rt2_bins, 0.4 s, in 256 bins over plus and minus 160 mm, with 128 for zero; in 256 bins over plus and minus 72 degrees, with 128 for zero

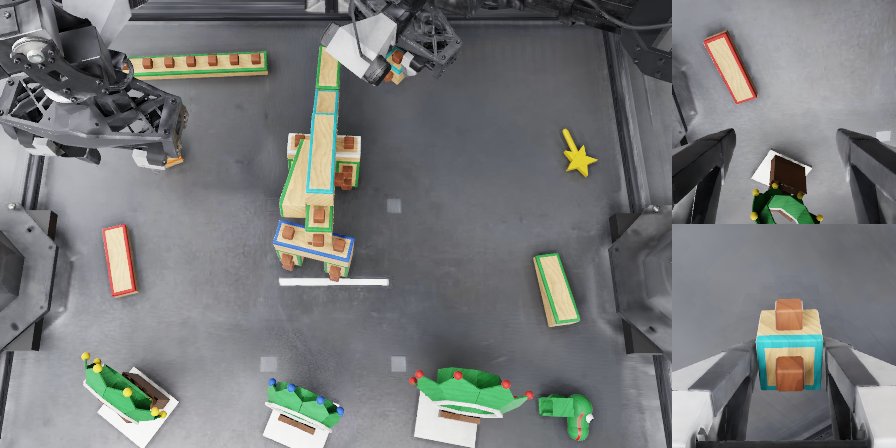R 302 -87 61, -1 -1 -100, 65 76 -2, 31. L 80 210 246, -5 3 -100, -11 -99 -2, 56. Camera -156 -1 806, 29 0 -96, 0 -100 0

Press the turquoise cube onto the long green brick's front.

0 80 130 191 128 128 138 255 128 128 128 128 128 128 0
